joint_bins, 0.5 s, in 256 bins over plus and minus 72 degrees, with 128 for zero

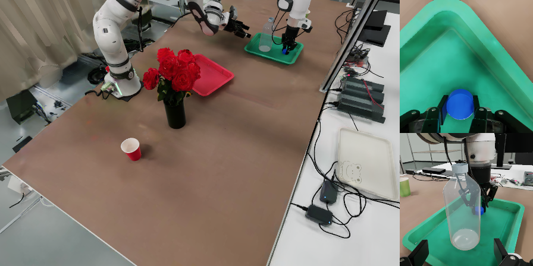R joints 50 45 16 -96 -129 134 139, 447 161 121, 82 45 -35, 48 -88 0, 88. L joints -27 53 4 -75 -5 129 -69, 683 239 16, 0 0 -100, 74 -67 0, 38. Camera 856 -1151 856, -32 51 -80, 87 50 -2

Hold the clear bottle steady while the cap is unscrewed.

128 127 128 127 129 128 127 255 128 128 128 128 128 128 128 225
